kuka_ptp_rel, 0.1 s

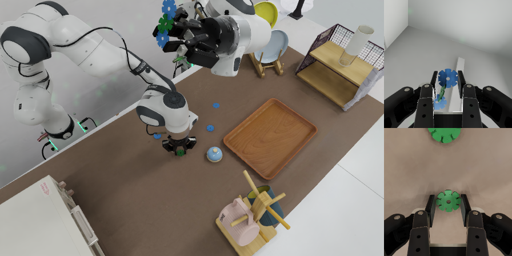R joints 57 16 -22 -124 8 140 -116, 456 -87 12, 0 1 -100, 55 84 1, 37. L joints -32 24 -16 -63 -113 129 -93, 565 -171 682, 4 -90 43, 95 -10 -30, 32. Camera 877 -376 957, -42 36 -83, 65 76 -1

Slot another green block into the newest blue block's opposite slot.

R: PTP_REL {A1 0.00, A2 0.01, A3 0.00, A4 0.03, A5 -0.02, A6 -0.10, A7 0.02}
R: GRIP(32.6)
L: GRIP(0.3)
